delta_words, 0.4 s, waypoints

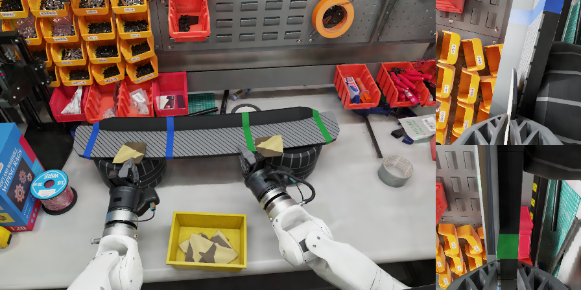R 54 703 584, -45 0 89, 0 100 0, 13. L -225 691 544, -4 -2 100, 22 97 2, 1. Camera 849, 0 76 66, 100 0 0

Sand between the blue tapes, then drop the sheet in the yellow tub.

R close 10 L right 112 down 4 away 3 cw 1 tipleft 6 close 1
